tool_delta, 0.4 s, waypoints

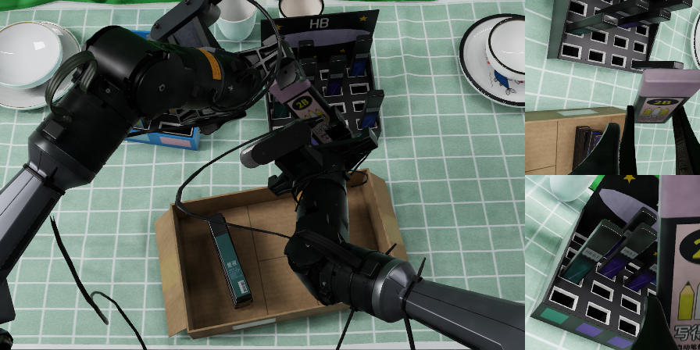R 67 667 355, 6 40 91, 80 -57 20, 45. L -3 574 353, 49 78 39, 78 -59 20, 81. Camera 851, -1 92 39, 100 1 0

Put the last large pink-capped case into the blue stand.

R505500500499503498455 L500500500500500500501
